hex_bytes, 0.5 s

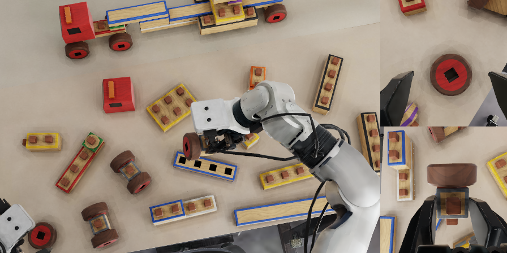R 34 811 240, -51 84 -17, -20 8 98, 31. L -291 881 79, 37 86 35, 67 1 -74, 76. Camera 929, 0 95 32, 100 0 0

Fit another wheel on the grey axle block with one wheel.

800800800800800800FFF7FB7FE7FD8008008000DF
